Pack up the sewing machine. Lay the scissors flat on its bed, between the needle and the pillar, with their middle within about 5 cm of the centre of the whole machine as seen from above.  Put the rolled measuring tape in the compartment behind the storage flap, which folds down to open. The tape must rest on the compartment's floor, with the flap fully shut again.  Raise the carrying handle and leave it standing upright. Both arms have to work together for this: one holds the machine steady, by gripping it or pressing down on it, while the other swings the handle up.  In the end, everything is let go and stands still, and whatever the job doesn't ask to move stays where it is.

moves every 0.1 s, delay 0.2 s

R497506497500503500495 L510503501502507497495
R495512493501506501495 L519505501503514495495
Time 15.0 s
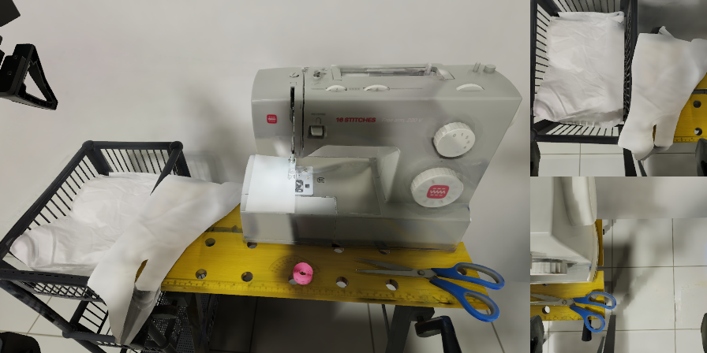C542 R592548326507588548599498489098 L415548344505587548600499490098

R486521488502506500492 L525511501505518493492
R480523485505506500492 L527511502508520493492
R477523486507505499492 L527512503510520492492
R477523490508505499492 L527511505511520492492
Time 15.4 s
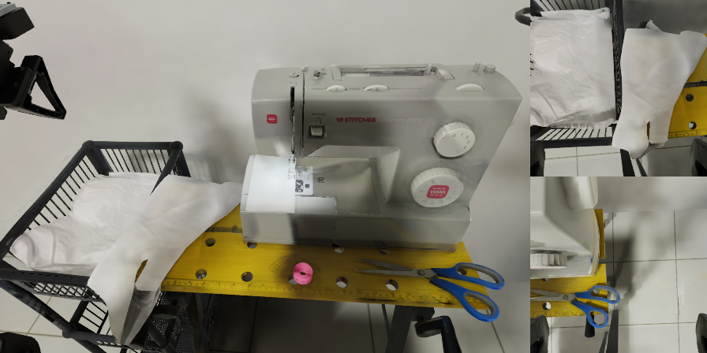C542 R589554323507589545599499487090 L419552344513588546598495481090

R478524494509506499492 L527511506512520492492
R478524497509506499492 L526510507512519492492
R477522499509506499492 L526510507512519493492
R475520502510505500492 L527509507513519493492
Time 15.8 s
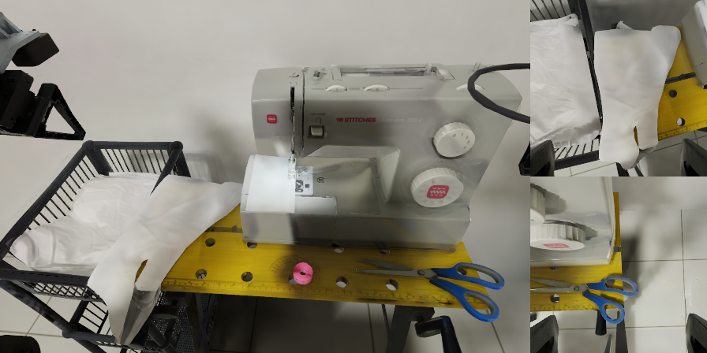C542 R579565317507587548599499488079 L425560343527584547593489465078

R474520504510505500492 L527509506513520492492
R484512505509506500492 L521503505511515494492
R483511507509505501492 L520502505511515494492
R479511508509504501492 L522503505511516493492
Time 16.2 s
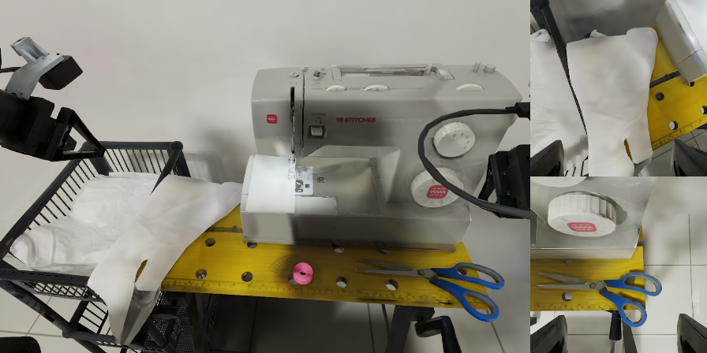C542 R568574315506585552600498491067 L431567344539579546586486451066

R471517506508501501492 L525509503510518492492
R479512506507502501492 L521505503509514494492
R480512508507503501495 L521505503510515494492
R476514509507502501500 L522506504510516493492
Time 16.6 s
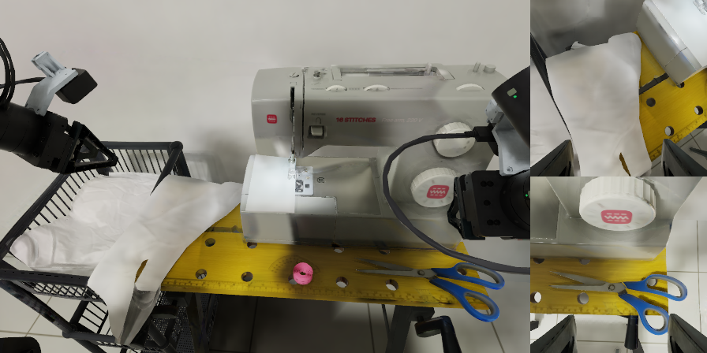C542 R559581315504583555600499495056 L436571344549575545578485440055

R468520507507500501500 L524510502510517492492
R477514507506501501500 L520506502508514493492
R478513509507502501500 L520507503508515493492
R474513510507501501500 L521508504509516493492
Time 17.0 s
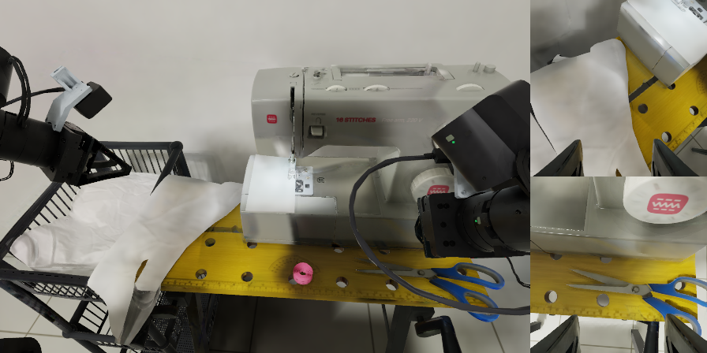C542 R550587315502582557600498499053 L441576344557570542570486430043

R467519508507499501500 L524514502509518492492
R476514507506500501500 L520509501508514493492
R476512508507501502500 L520507502508515492492
R473513510507501502500 L522507503509516492492
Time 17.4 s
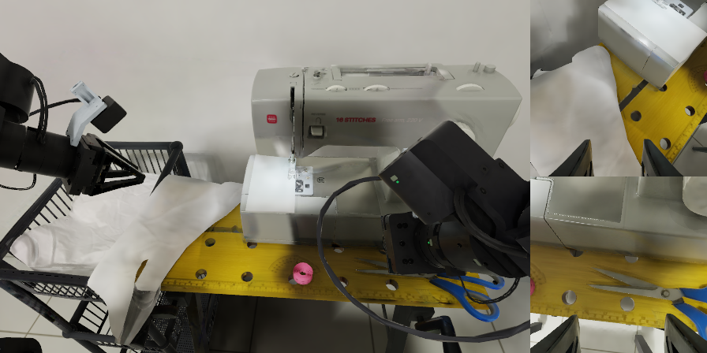C542 R542593316500581559600498502053 L445580345564566538561486422033

R466519508507500501500 L524512502509518491492
R475515507506501501500 L520510499507514493492
R475513508507501502500 L520508500508514492492
R472513509507501503500 L521507501509515492492
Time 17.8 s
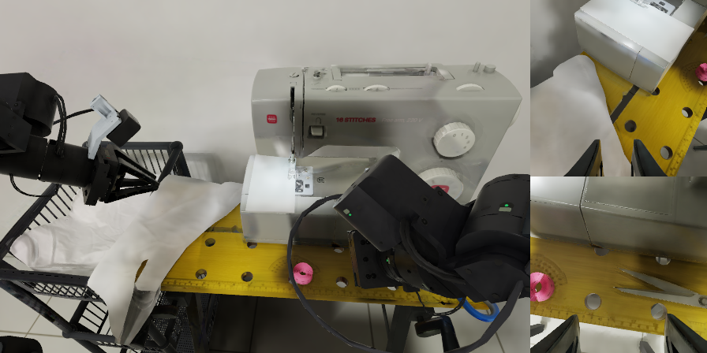C542 R532601317498580560600497507053 L450587345572561532549487414019

R466519508507500502500 L524512500509517491494
R475515507506501502500 L519509499507514492495
R474512507505501503500 L520507499508515492495
R471512508505500503500 L521507500508515491495
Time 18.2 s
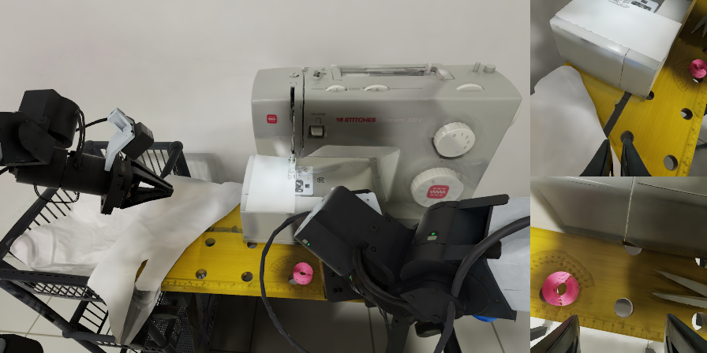C542 R523608317496578562599497510053 L455592345578557525537490408007

R464518506504498501500 L525511499508517491500
R469510507504499502500 L520508498506514492500
R479498508505501504500 L524510497508517490500
R489490509506502504500 L527512497509519489506
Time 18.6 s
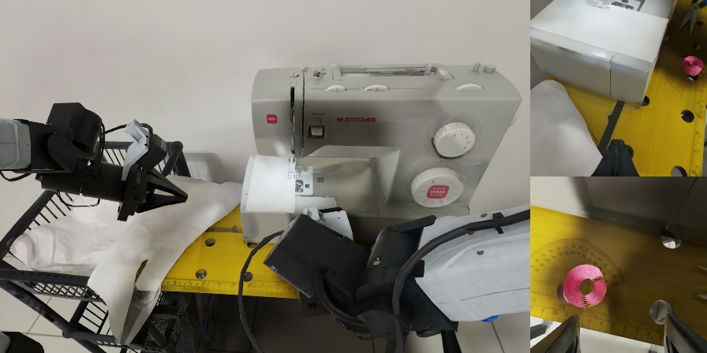C542 R515616317495579561599495513053 L460597346583552517525493403000

R494490507505503503500 L524510497507517490500
R496492506504502502500 L522508499503513492500
R497492505504502501500 L520502503501510492500
R497492505504502501500 L520502505499508493500
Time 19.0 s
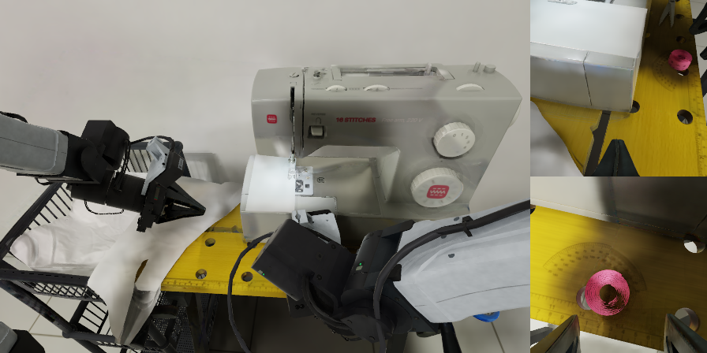C542 R512617318493578562599498514053 L467604345588548506510494401000

R498493504503502501500 L516500503499506494500
R499496503 L514498501500505494500
R500498501 L513496502502505494500
L514497502502505494500
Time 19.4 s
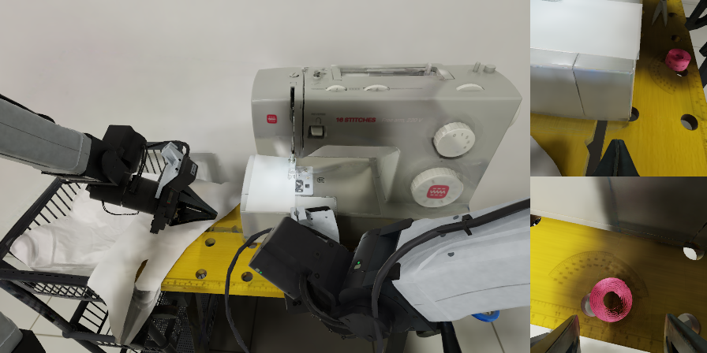C542 R511615319493576565599498512053 L471608345589546500503494400000

L513498501502504494500
L512497501502504494500
L512497501502504495500
L512500499500504495500
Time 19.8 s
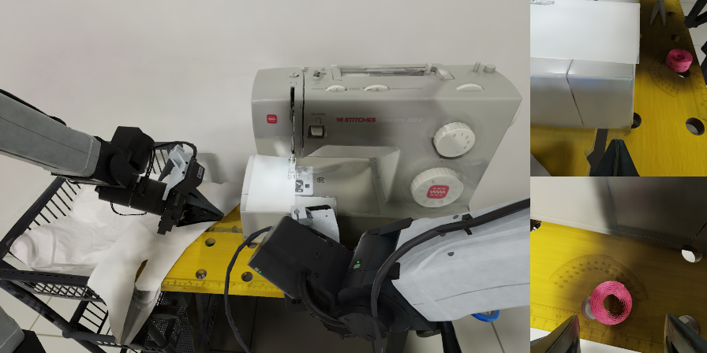C542 R511615320494575565599498511053 L474609346589545498500497400000

L510498499499503495500
L507497499499502496500
L504495499498502496500
L504495498498502496500
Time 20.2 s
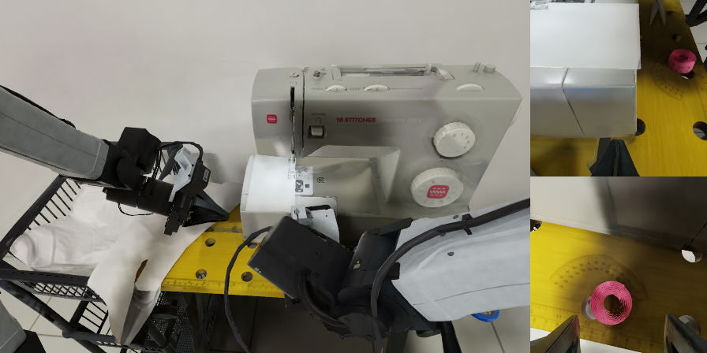C542 R511615320494575565599498511053 L476610346589545498498500400000

L504495498497502496500
L504495498497502496500
L503496498498501496500
L502496498498501497500
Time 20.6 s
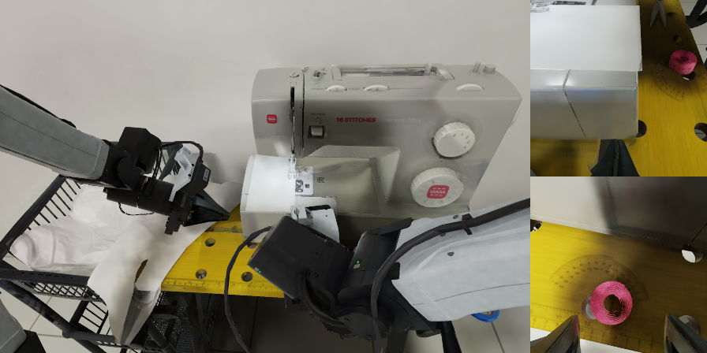C542 R511615320494575565599498511053 L476610346590544497497500400000

L502498498
L501499499
hold
hold
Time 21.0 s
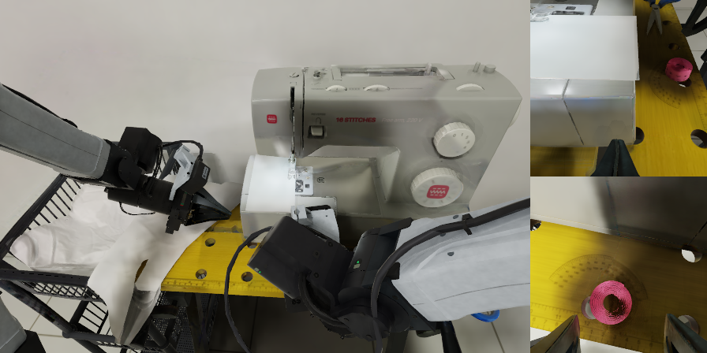C542 R511615319494576565599498511053 L477609346591541496496498400000

hold
R497507502
R494512504
R492516505500501500500
R492516505
R493509505
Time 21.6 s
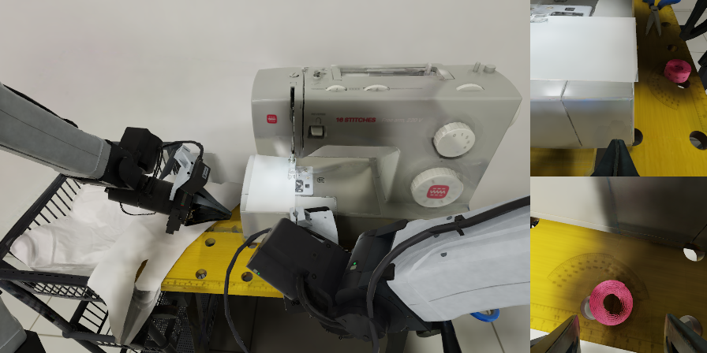C542 R511616320494576565599498511053 L477609346591541495496498400000

R495506506502501502500
R496505507
R497507509
R499508510
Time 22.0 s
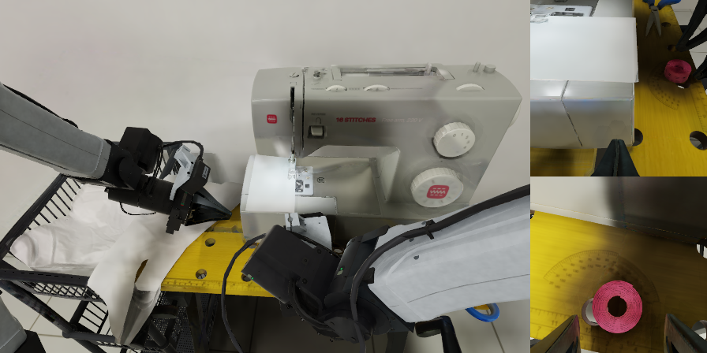C542 R509620320495576565599497511053 L477609346591541495496498400000

R499508510
R500506509
R500505508
R500503506
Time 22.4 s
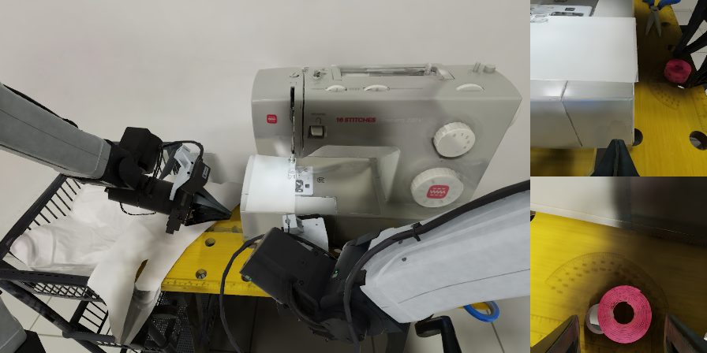C542 R508622321495576565599498511053 L477609346591541495496498400000

R501503505
R501503504
R501503504
R501503503
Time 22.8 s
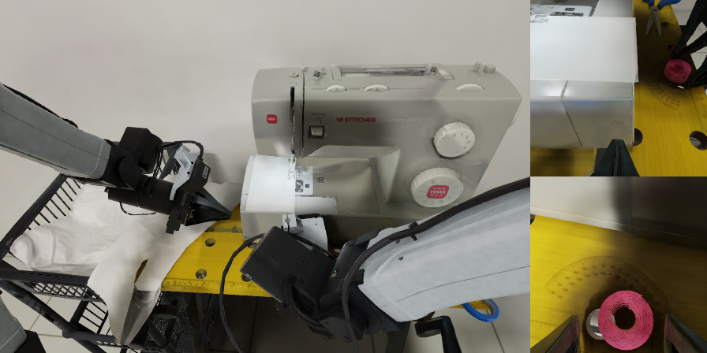C542 R508622322494575565599498511053 L477609346591541495496498400000

R501502502
hold
hold
hold
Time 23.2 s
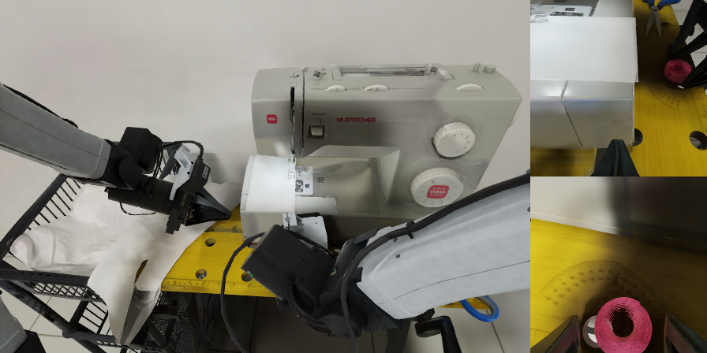C542 R508622323495575566599498510053 L477609346591541495496498400000

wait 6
R501501499499500500495
R501501499499500500495
R501501499499500500492
R501501500500500500492
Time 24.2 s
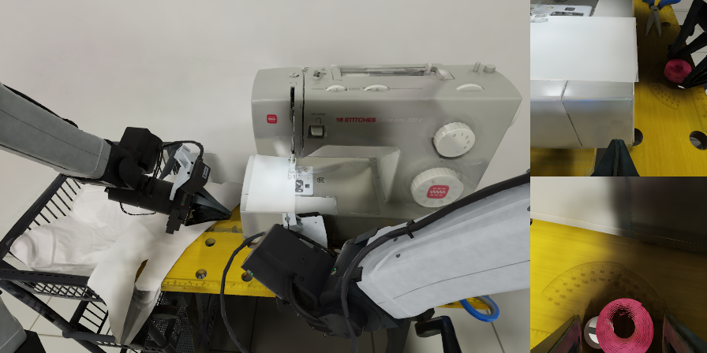C542 R508622323494575566599498511050 L477609346591541495496498400000

R501501500500500500492
R501501500500500500492
R501501500500500500492
R501500499500500500492
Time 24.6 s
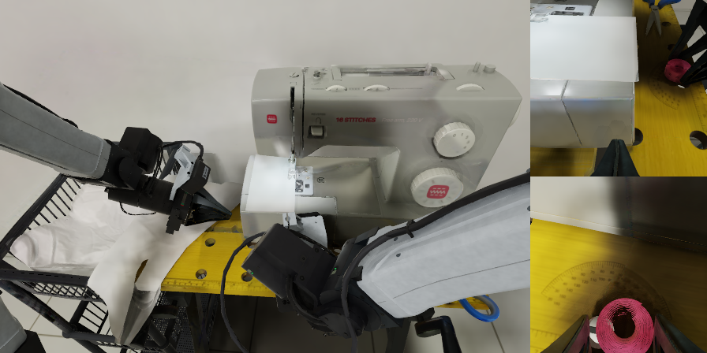C542 R508622323494575565599499511039 L477609346591541495496498400000

R501501499500500500492
R501501499500500500492
R500500499500500500495
R501501499500500500495
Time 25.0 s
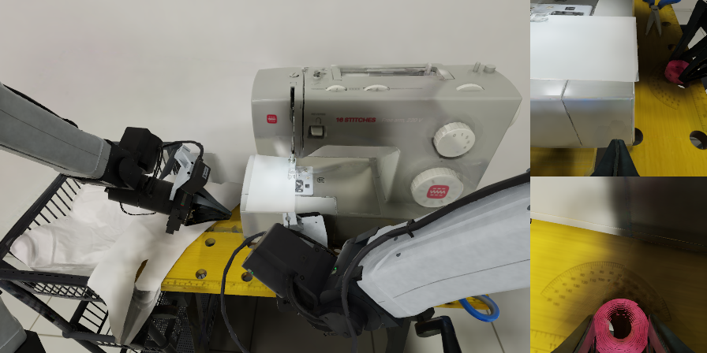C542 R508622323494575565599499511033 L477609346591541495496498400000

R501501499500500500506
hold
R501486498 L504498501
R501471497 L508496501
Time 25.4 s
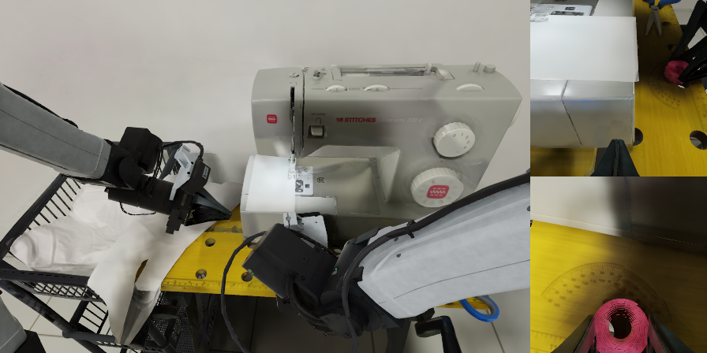C542 R508622324494575566599499511033 L477609346591541495496498400000

R500459496 L511495502
R495452498508504501500 L512495502
R492453499515508502500 L512495503
R495459497520512501500 L510496503
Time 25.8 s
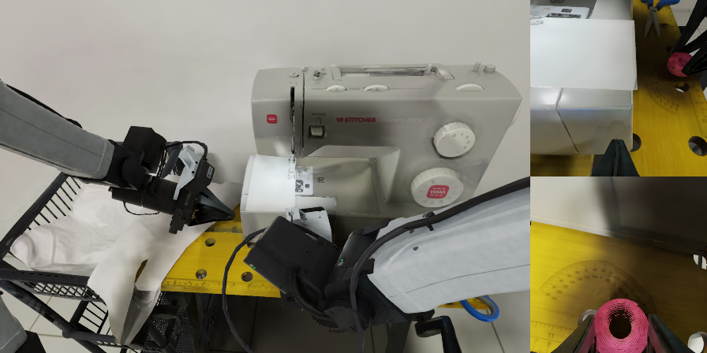C542 R510619322496576565599497511033 L479609345591541494495497400000

R498458499524515501500 L509496503
R500463504520513502500 L508497502
R501471507515510502500 L509497500
R503480507509507502500 L509497496
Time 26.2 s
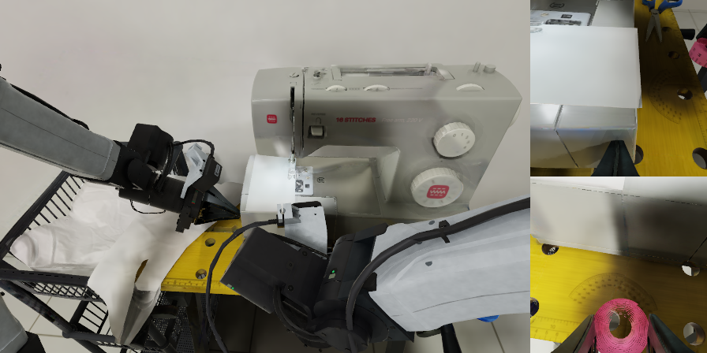C542 R507608320499566575600496504033 L482609346591542495496496400000

R501485505507505501500 L508496492504502499500
R499486504505504502500 L508495489504502499500
R498487504505503502500 L507495487504503499500
R497489503504502502500 L507495484503503499500
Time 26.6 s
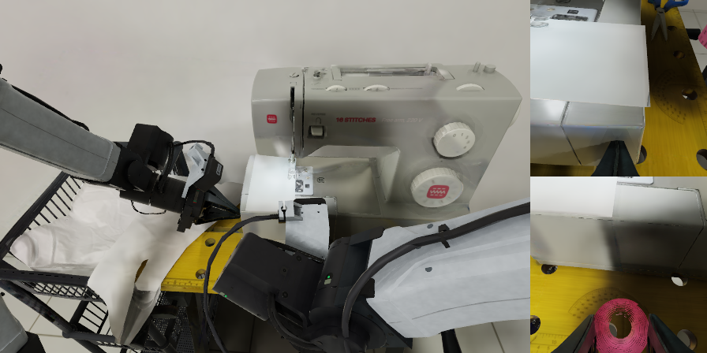C542 R507606321503561580600496499033 L482609346590542496498495400000

R498493501 L507495482502504498500
R499496500 L507494480501504498500
R499497500 L507494479500504497500
L506494478500504497500
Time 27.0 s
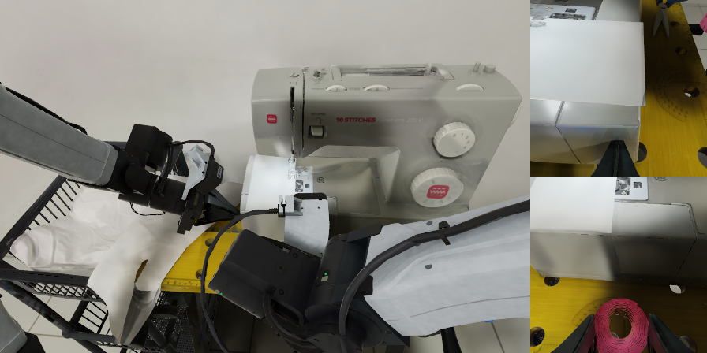C542 R507603322504557582600498496033 L481609346590544499499498400000

L506494478499504497500
L507495478500502498500
L506496479500499499500
L508497477500498500500
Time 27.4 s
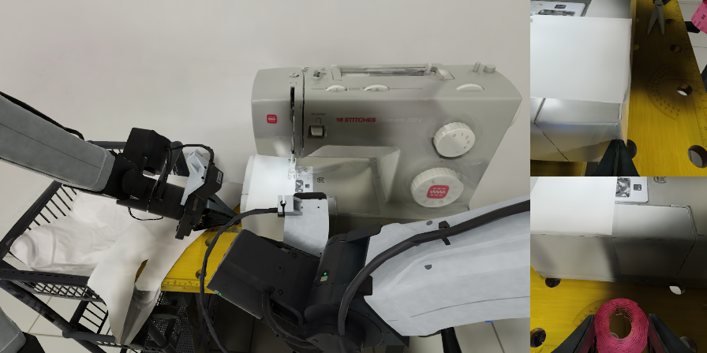C542 R507603322504557582600498496033 L481610343589545499500498400000

L509498479500497501500
L507499483501496501500
L505501486501494502500
L502501490502495501500
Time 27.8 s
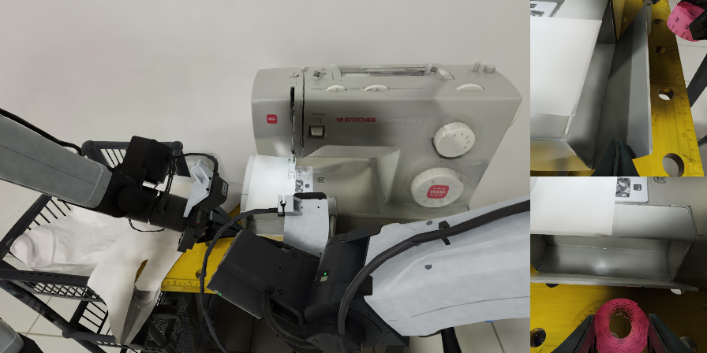C542 R507603322504557582600498496033 L484610336589546499501497400000

L501501493502495501500
L500501495502495501500
L500501494502495501500
L500500494502496501500
